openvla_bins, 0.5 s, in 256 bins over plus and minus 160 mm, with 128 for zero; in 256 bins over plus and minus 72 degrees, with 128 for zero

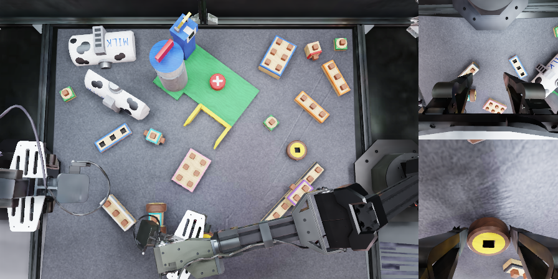R -19 248 784, 26 16 95, 29 -95 8, 50. L -314 87 647, 1 12 99, 1 -99 12, 53. Camera 844, 0 -12 -99

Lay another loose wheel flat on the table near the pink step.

127 130 150 127 130 143 48 128 128 128 128 128 128 255
